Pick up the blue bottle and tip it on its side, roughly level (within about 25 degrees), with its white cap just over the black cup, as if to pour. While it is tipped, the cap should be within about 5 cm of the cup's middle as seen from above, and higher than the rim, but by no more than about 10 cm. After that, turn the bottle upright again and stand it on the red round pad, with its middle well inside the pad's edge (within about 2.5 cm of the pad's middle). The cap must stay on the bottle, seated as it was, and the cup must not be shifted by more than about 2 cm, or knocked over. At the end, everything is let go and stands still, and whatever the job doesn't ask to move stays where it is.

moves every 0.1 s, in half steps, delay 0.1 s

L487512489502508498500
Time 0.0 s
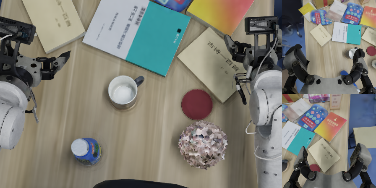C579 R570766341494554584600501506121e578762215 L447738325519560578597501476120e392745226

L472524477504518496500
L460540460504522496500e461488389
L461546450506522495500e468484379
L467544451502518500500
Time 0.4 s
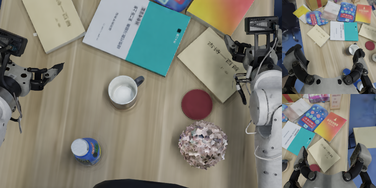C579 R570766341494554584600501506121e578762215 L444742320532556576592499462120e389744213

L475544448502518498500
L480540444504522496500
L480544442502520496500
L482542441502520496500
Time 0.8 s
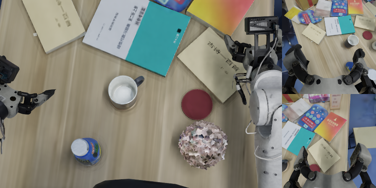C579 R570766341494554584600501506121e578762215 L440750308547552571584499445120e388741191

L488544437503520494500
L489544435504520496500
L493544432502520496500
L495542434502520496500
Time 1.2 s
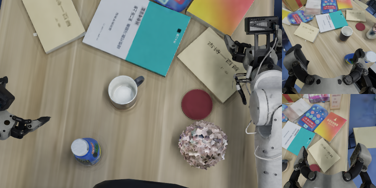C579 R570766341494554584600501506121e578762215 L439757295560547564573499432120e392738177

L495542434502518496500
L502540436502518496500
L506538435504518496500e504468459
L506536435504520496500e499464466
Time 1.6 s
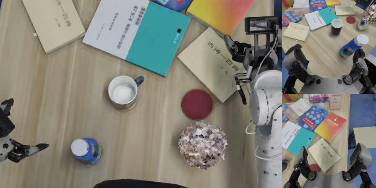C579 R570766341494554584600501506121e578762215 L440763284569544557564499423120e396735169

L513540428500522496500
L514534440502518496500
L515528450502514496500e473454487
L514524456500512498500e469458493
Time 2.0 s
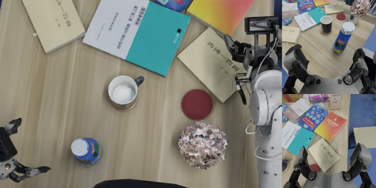C579 R570766341494554584600501506121e578762215 L443770271578539548552501415120e395729164

L507518471498508500500
L510514481500508498500
L512512483502508498500e471476511
L513510485500506498500e461464514
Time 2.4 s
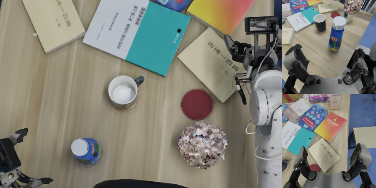C579 R570766341494554584600501506121e578762215 L445773267581538544548501412120e391724163

L512514481498508500500
L511512487500506500500
L507508491e470472517
L507506491500504500500e458462524
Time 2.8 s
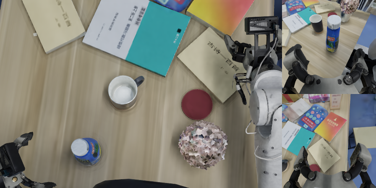C579 R570766341494554584600501506121e578762215 L447774265583537542545501411120e386719166

L510510483498508500500
L509508487
L503504494e480480516
Le480480516
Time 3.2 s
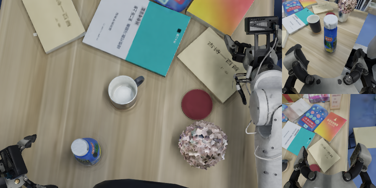C579 R570766341494554584600501506121e578762215 L448775263584537539542501409120e382716168

L501504494
hold
hold
hold
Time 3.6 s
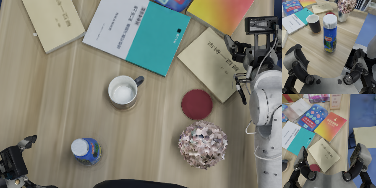C579 R570766341494554584600501506121e578762215 L448776262584538539542501409120e380714170

hold
L515514507
L531528513
L548538517e483526546
L554540521e485532552
L543532512
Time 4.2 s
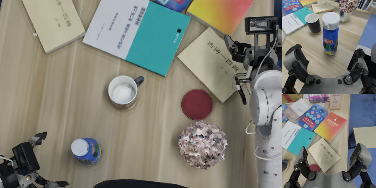C579 R570766341494554584600501506121e578762215 L455782265584538540542501409120e379718175

L540524514
L536522517
L534516517
L527514513
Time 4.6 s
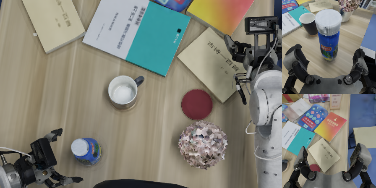C579 R570766341494554584600501506121e578762215 L462787267584538539542500409120e379724180

L523510510
L513506507
L511504507
L511506507
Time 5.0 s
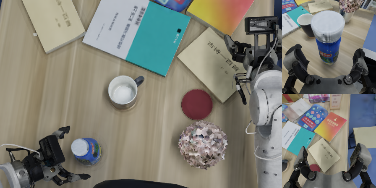C579 R570766341494554584600501506121e578762215 L466789269584538539541500409120e381729182

L513504507
L511504505
L511504505
L511506507
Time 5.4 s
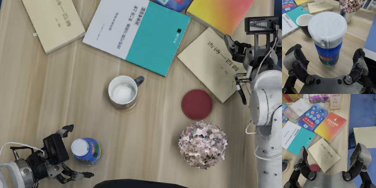C579 R570766341494554584600501506121e578762215 L468790270584538539541501409120e382731182

L507504505
L502500504
L500500502
hold
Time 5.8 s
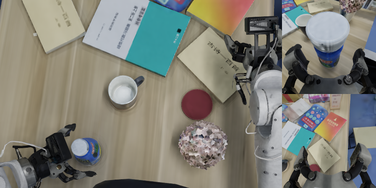C579 R570766341494554584600501506121e578762215 L469791271584538539541501409120e383732183

hold
L502500500500500500460
L500500500500500500460
L500500500500500500460
L500500500500500500460
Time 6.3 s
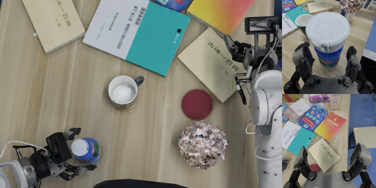C579 R570766341494554584600501506121e578762215 L469791271584538539541501409084e383732183

L500500500500500500460
L500500500500500500460
L500500500500500500460
L500500500500500500460
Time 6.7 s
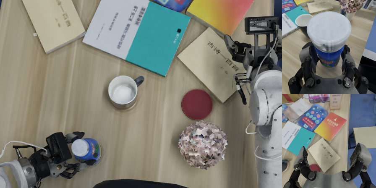C579 R570766341494554584600501506121e578762215 L469791271584538539542501409062e383732183

L500500500500500500460
L500482500
L500466500
L500442500
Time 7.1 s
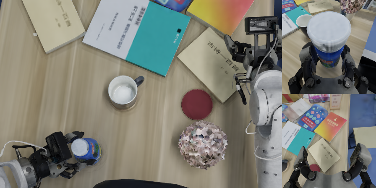C579 R570766341494554584600501506121e578762215 L469789271584538539542500409061e382731183

L500432498
L502438498
L502454498
L500476498
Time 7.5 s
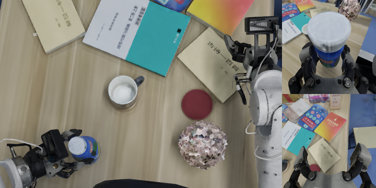C579 R570766341494554584600501506121e578762215 L470776271584538539542500409061e380726181

L500492498
hold
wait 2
L502498504494500501490
L505498508486500503490
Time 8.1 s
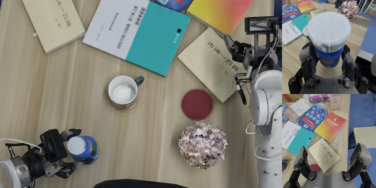C579 R570766341494554584600501506121e578762215 L469775271584538539542500409061e379726182

L512500519477498506490
L519506526469498509490
L525508530469498509490
L525512532469498509490
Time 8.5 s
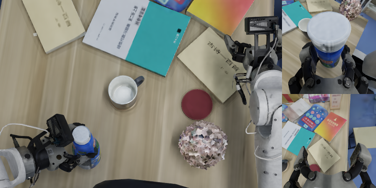C579 R570766341494554584600501506121e578762215 L472777275580551530545481413061e378729192

L523514528467498509490
L521514528469498509490
L523514528469496509490
L523514526467496507490
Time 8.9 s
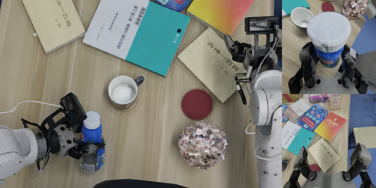C579 R570766341494554584600501506121e578762215 L476781279576562519548465420061e379735204

L524510524467496507490
L522510524467496507490
L524506522469496507490
L522508522467496509490
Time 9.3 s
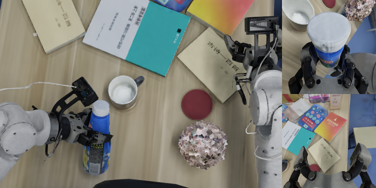C579 R570766341494554584600501506121e578762215 L480784282572569505554449432061e386741217

L524504518467496507490
L524502518467496507490
L522502516467496507490e522488576
L522500518467496507490e518478579
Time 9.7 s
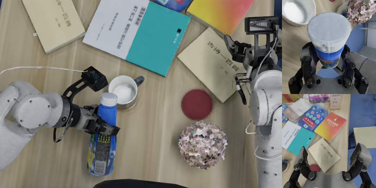C579 R570766341494554584600501506121e578762215 L484785284568573488559437449061e394745229

L514504519467498511490
L518500514469498509490
L515496511480498506490
L511496511484498504490e504474542
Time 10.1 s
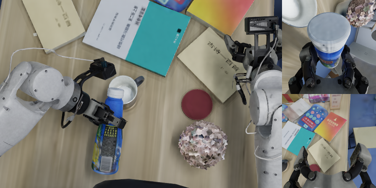C579 R570766341494554584600501506121e578762215 L487786286563573473564432465061e399742242

L513496507480498504490e501468546
L505502512481498508490
L505500508486498505490
L511498507484498506490
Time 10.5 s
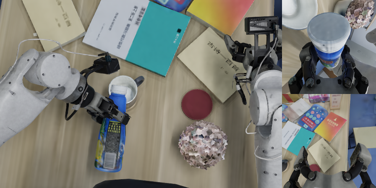C579 R570766341494554584600501506121e578762215 L489785288562571465567430475061e401738249

L511496507480498506490e512474539
L511496507488498503490e501468534
L497502508
L496502500
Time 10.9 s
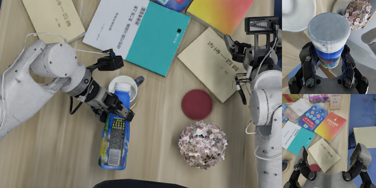C579 R570766341494554584600501506121e578762215 L491785289560569459569429483061e403735254

hold
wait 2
L500500502508504495490
L500502502515508490490
L500502502523512486490
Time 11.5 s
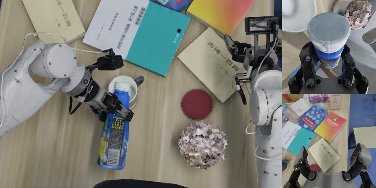C579 R570766341494554584600501506121e578762215 L491785289561569461567429479061e402734254

L500502502528512483490e469480493
L504500504530512483490e467476495
L504502502531514485490
L512498503530516483490
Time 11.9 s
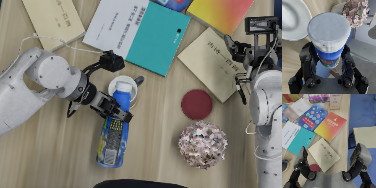C579 R570766341494554584600501506121e578762215 L492785290566568470555428459061e397732252

L514498503530514483490
L521494506530514483490
L525494506530514483490
L533492509530514483490
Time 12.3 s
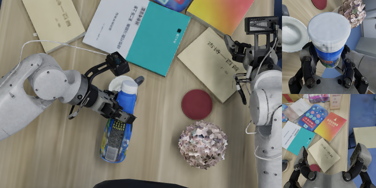C579 R570766341494554584600501506121e578762215 L495784292572566478541434437061e395733250

L537490508530514483490
L545488508530514481490
L549486509530514481490
L555484511528514483490
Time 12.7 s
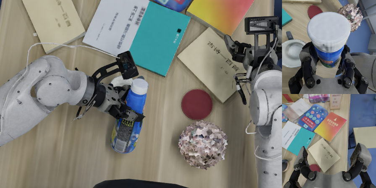C579 R570766341494554584600501506121e578762215 L504782294579560485525448418061e398735250

L560484512528514483490
L568482513530514481490
L572482515530514481490
L545488508517510488490
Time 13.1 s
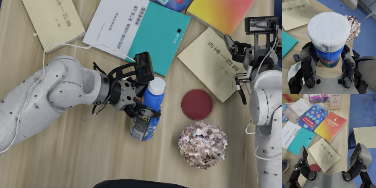C579 R570766341494554584600501506121e578762215 L515779297584554490512463408061e403738252

L545488508515508490490
L558488516523510488490
L557486508519510488490
L555492511517508490490
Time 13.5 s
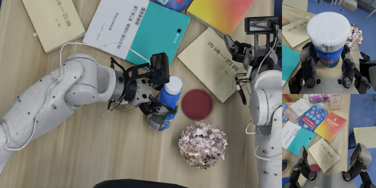C579 R570766341494554584600501506121e578762215 L525776299587548491503476403061e410740254

L566494515519510488490
L569490511519510488490
L564510514519508488490
L560524512517508488490
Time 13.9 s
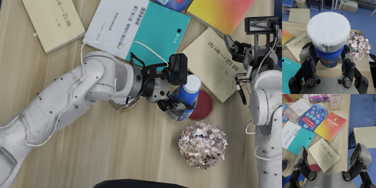C579 R570766341494554584600501506121e578762215 L537775303590542492496490401061e420741257

L555532509513508493490
L539520506510506495490
L522522504506502497490e520486516
L510528503e510486515
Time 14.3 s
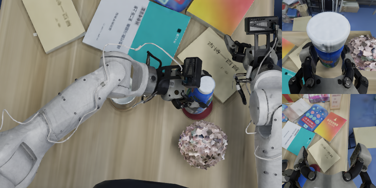C579 R570766341494554584600501506121e578762215 L546780304592537491491499400061e429742259

L504532500
L504526502
L508516499500502498490
L506514499
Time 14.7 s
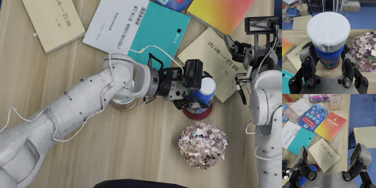C579 R570766341494554584600501506121e578762215 L547785305592537492491500400061e431740260

L504508500e503488512
L502508498e499486512
L500510500
L498516500
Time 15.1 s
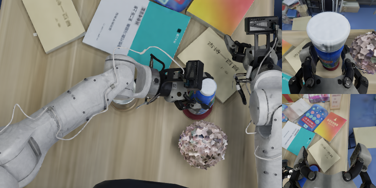C579 R570766341494554584600501506121e578762215 L548787304593537491490500400061e432739262

L500512500
L504506498
L504502498
hold
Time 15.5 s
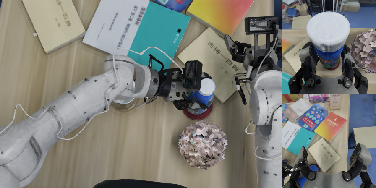C579 R570766341494554584600501506121e578762215 L548789305593537491491500400061e432739262

hold
hold
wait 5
L500500500500500500522
L500500500500500500522
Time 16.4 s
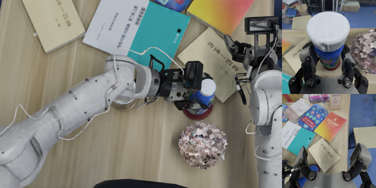C579 R570766341494554584600501506121e578762215 L548789305593537491490500400062e433739262

L500500500500500500519
hold
hold
hold
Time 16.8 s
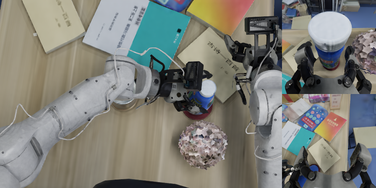C579 R570766341494554584600501506121e578762215 L548789304592537491490500400081e432739262

hold
L474488505
L450478507
L423460512
L410446509
L419440510
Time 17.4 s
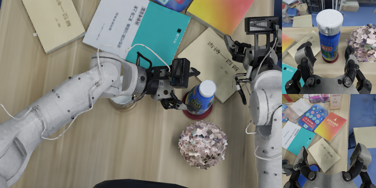C579 R570766341494554584600501506121e578762215 L535782306592537491490500400081e421737261

L436442506e430462505
L468464503e461470508
L488488503
hold
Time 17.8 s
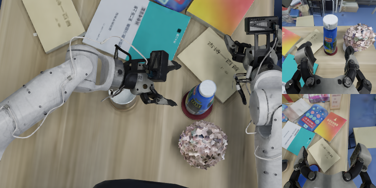C579 R570766341494554584600501506121e578762215 L527775307593537491491500400081e411733261

hold
hold
hold
hold
